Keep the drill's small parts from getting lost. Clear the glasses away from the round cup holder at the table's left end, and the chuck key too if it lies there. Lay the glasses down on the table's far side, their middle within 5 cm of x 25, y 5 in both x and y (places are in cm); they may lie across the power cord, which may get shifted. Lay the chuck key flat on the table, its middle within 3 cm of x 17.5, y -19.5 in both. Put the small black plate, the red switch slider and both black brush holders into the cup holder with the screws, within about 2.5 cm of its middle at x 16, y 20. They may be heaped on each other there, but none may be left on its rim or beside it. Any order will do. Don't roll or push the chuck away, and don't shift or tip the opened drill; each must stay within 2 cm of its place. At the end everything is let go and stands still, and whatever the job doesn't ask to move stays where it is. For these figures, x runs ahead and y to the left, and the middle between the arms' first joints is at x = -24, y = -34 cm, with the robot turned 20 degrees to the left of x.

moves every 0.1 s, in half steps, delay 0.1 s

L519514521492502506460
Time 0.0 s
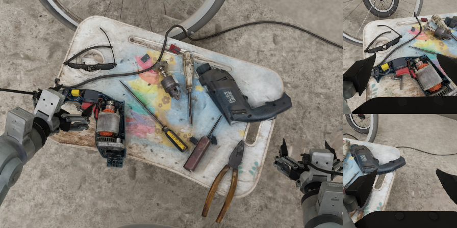C574 R577764311506557582600500493092e618725170 L446771340539561569588499452093e381722207

L541526542485506511460
L562532564475510518460e425412717
L569546574466512526463e439362776
L555552581462516536475e496334799
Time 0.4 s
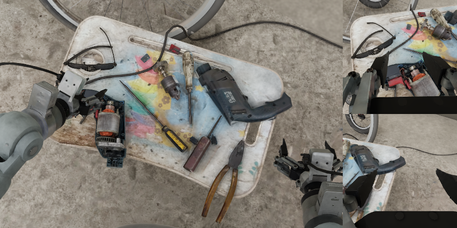C574 R577764311506557582600500493092e618725170 L459776350537574557585499447043e374715236

L529546552470510528486e515374707
L519552575460510538495e560322755
L518562601453510549500e626274797
L522572625444514560500e721218833
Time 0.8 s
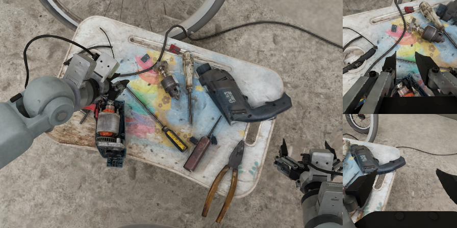C574 R577764311506557582600500493092e618725170 L474782353539581543580494440029e377704264

L503574650446514569500e789198829
L469566686453514581500e859182807
L415536716473508584500e842200746
L369498750495500580500e809230678
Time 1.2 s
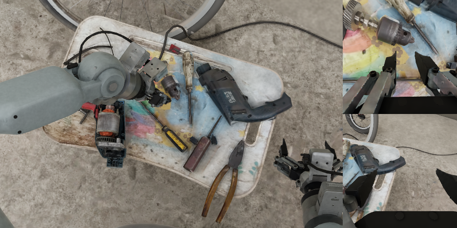C574 R577764311506557582600500493092e618725170 L500800344541591508569475432029e396695294

L342456766514492569500e741274610
L500500500500500500500
L500500500500500500500
L492514468488502503500
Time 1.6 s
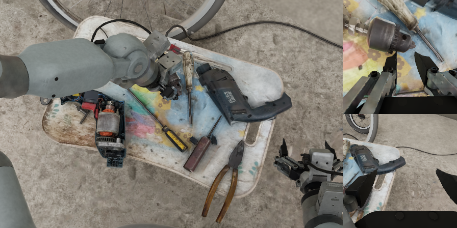C574 R577764311506557582600500493092e618725170 L501805345533594498568475431028e415678310

L502504498
L498500494
L496498494e481522491
L496498496e481522491
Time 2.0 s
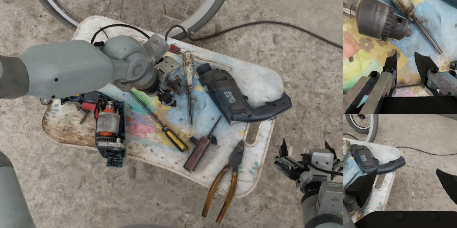C574 R577764311506557582600500493092e618725170 L501804344532595497568475431028e414678310

hold
hold
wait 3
L498470504
L496438508500500502500
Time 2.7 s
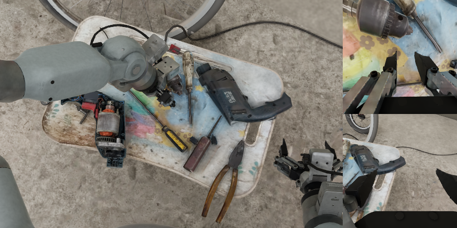C574 R577764311506557582600500493092e618725170 L501804343532595496568474431028e413678309

L488412535504498506500
L475406548507498512500
L456436573511496517500e559388508
L444468594511496519500
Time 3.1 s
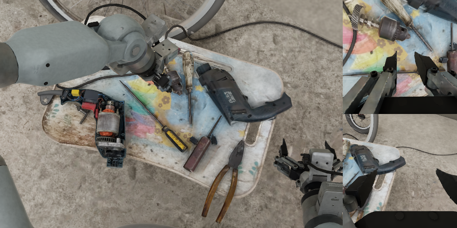C574 R577764311506557582600500493092e618725170 L498787351527596499570480432028e416663309

L432502604511496521500
L433514610511494519500e571482518
L449542583509494517500e569508522
L460564565509496515500
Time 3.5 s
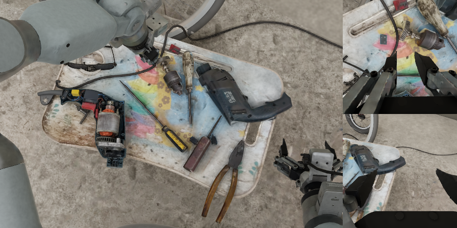C574 R577764311506557582600500493092e618725170 L485789372513599508574496433028e430656312

L480562529504498508500
L489544515
L495518510e530498504
L496506504e528490502
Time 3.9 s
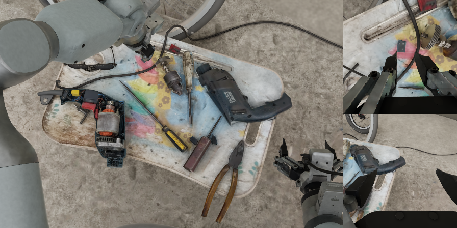C574 R577764311506557582600500493092e618725170 L483798375510599509575499434028e436661315

L494496506
L496498504
hold
hold
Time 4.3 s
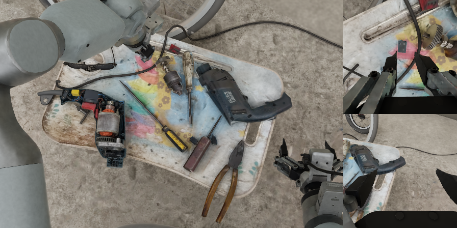C574 R577764311506557582600500493092e618725170 L483799375509599510575500433028e439660315

hold
L502514508500506502500
L503530516500514502500
L503534510500510502500
L496530506e532512504
L500518502e532500502
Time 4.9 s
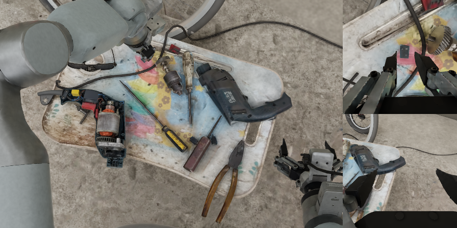C574 R577764311506557582600500493092e618725170 L483804377509599509571500429028e443664316

L496510500
L496506502
L500508500
L502506498500502500472e518496501
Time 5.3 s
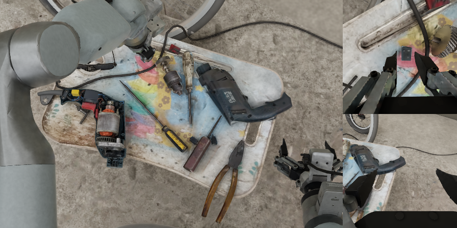C574 R577764311506557582600500493092e618725170 L483806378509599510571501429028e446664317

L502504498500502500472e522494501
L496504498500502502482
L496502498500500500485
L496502498500500500485
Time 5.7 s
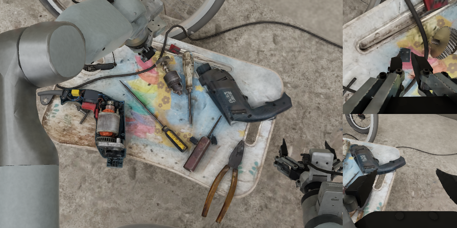C574 R577764311506557582600500493092e618725170 L484806378509599510570500429016e448664317

L496502498500500500485
L498488498
L498472498
L500450502
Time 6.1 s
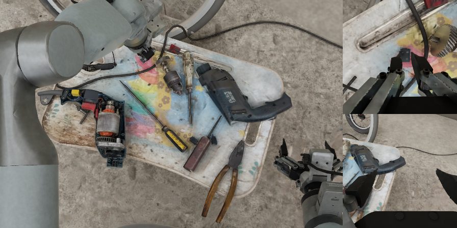C574 R577764311506557582600500493092e618725170 L483804377509599509570500429016e448661316

L502440502
L502462500
L504488498
L502502496
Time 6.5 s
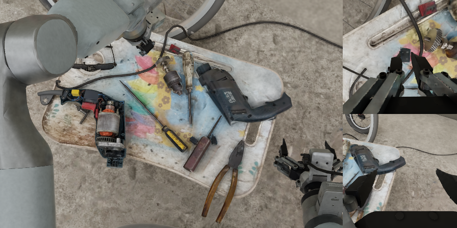C574 R577764311506557582600500493092e618725170 L483796378509599510570501429016e446656315

hold
hold
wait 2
L474486500500488500490
L448474497498476500490
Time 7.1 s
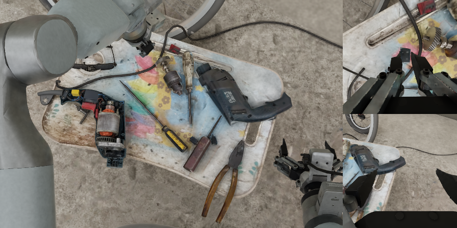C574 R577764311506557582600500493092e618725170 L482796377509599510571500430016e445655315

L422472497498460502490
L412476495498450502490e463466484
L407486492498448502490e465474486
L407494494498448502490
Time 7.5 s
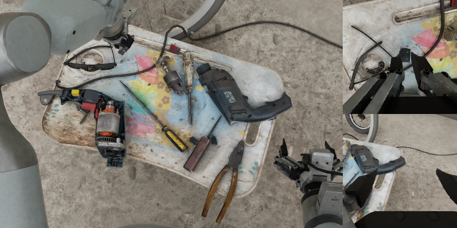C574 R577764311506557582600500493092e618725170 L466791377505599511590500456016e437651312

L411524491498448500490
L414548495498448502490
L440570494498468502490e450566505
L468576500500490502490e452578505
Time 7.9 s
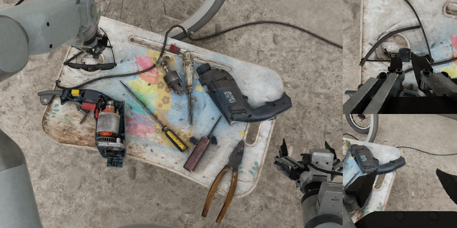C574 R577764311506557582600500493092e618725170 L447799375499599510600501492016e429655312

L496556502
L502534506
L500512508502500500514e482524497
L502504504500500500511e476520493
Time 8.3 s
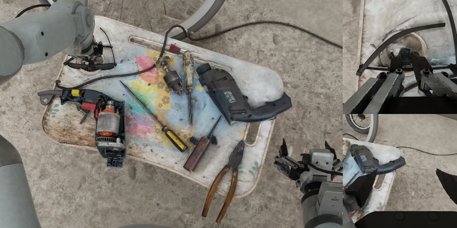C574 R577764311506557582600500493092e618725170 L446808375499599510600502493017e424664312

L506500502500500498509
L504500502
hold
hold
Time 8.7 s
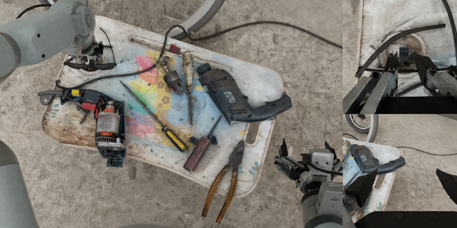C574 R577764311506557582600500493092e618725170 L446808376500600510600501494026e421665312

hold
L504470498500504500500
L506440496502506500500
L506444500504530498500e467464480
L504468492502554496500e473478484
L501480488500558496510
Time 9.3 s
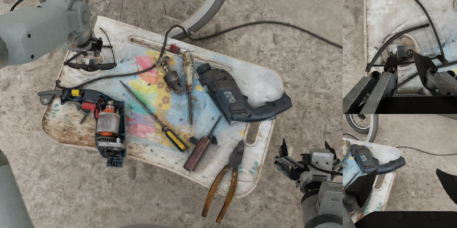C574 R577764311506557582600500493092e618725170 L447799376503599512597500477026e418659309

L500478496502558498510
L498480496502558498507
L498482496502558498500e518472501
L498482496502558498500e524472503
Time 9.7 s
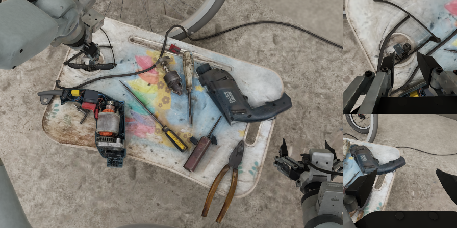C574 R577764311506557582600500493092e618725170 L448795374511599510577498436035e416656307

L496480498504558498500
L496482498504556498500
L498484496504558498500
L506496492504560498500
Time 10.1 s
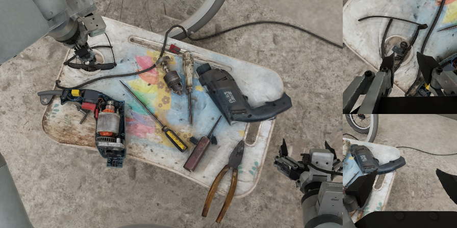C574 R577764311506557582600500493092e618725170 L449791373517598506542498409035e419652308

L503506490504558498500
L505518488502546500500
L501524490502532500500e500522506
L502516494500516500500e494516502
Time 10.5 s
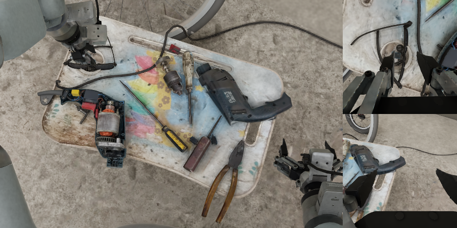C574 R577764311506557582600500493092e618725170 L450794370520598500502500400035e421653309

hold
L500496504
hold
hold
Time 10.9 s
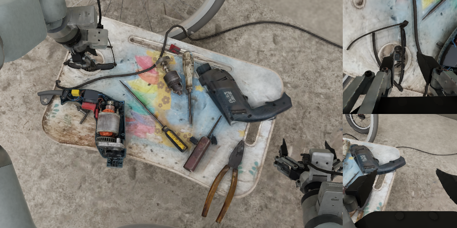C574 R577764311506557582600500493092e618725170 L450794370520598500501500400035e421655309

hold
hold
L500520500
L500542500500496500500
L500546498
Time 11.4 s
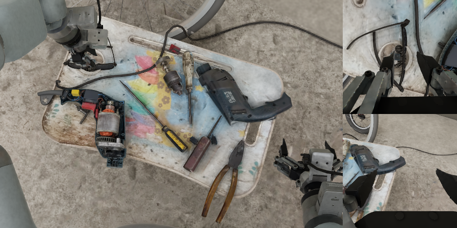C574 R577764311506557582600500493092e618725170 L450797370520598500501500400035e421656310

L502534500
L504520504
L504512502
L504506504500500500465
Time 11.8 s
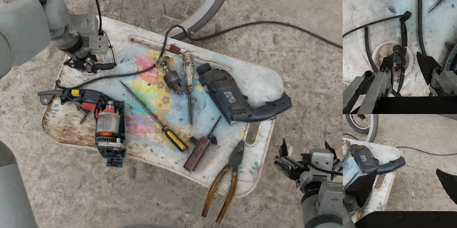C574 R577764311506557582600500493092e618725170 L449803370520598500502500400035e422661311

L506502504500500500465
L506500502500500498476e494504498
L504500500500500498494e492504498
hold
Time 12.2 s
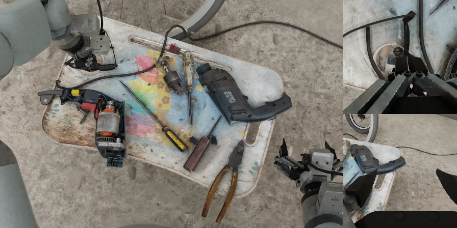C574 R577764311506557582600500493092e618725170 L450804370520598500502500400005e422662311

hold
L500484502
L500466500
L500446502
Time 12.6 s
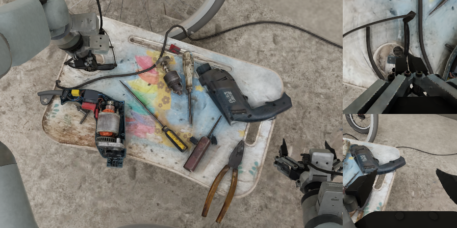C574 R577764311506557582600500493092e618725170 L450802370520598500502500400005e421661311

L498438498
L500462498
L500488498
L498502494e488504497
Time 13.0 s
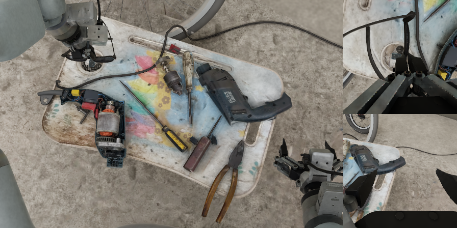C574 R577764311506557582600500493092e618725170 L451792371521598501503500400005e420654309

L496502496e488504497
hold
hold
hold
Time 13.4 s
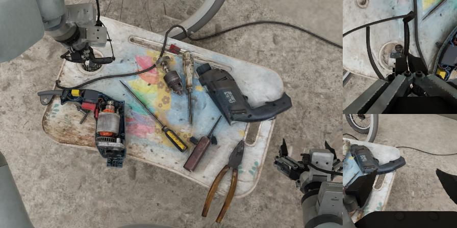C574 R577764311506557582600500493092e618725170 L450793370520598500503500400005e419655308

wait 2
L530496504500484502496
L561492508498468502496
L585488509498458500496
L583492513498448502496
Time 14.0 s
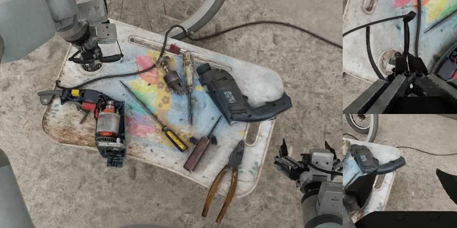C574 R577764311506557582600500493092e618725170 L457792371519598503520499402005e421654309

L581496507496448502496
L580498505496448500496e523512511
L578508505496446500496
L581516507496446502496
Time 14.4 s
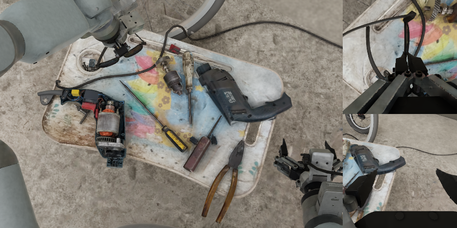C574 R577764311506557582600500493092e618725170 L475792374515599508562497422005e427657312

L568538506498456502496
L553554507498468500496e565534522
L522550503498482500496e559518514
L502532508
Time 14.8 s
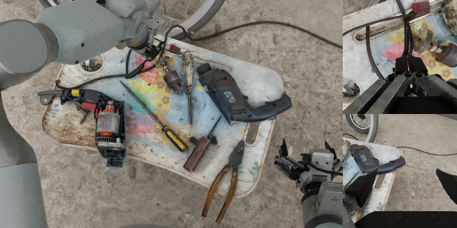C574 R577764311506557582600500493092e618725170 L487799374513599509579495439005e435663315

L493516508502500502514
L496508504500500502511
L496502504500500502508e524488503
Le522486501
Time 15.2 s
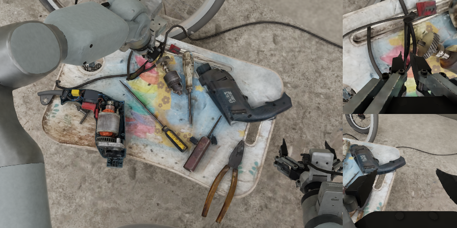C574 R577764311506557582600500493092e618725170 L487803375512599510580496440014e439664316

L496498504
L498498502
hold
hold
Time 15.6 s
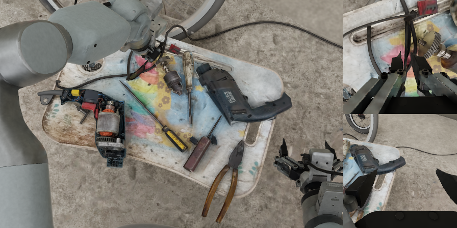C574 R577764311506557582600500493092e618725170 L486803375511599510580497440014e441662316

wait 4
L500466502
L498432502
L507432510502528500500
L515454509500554502500e532464494
L519476509500560504516e552482501
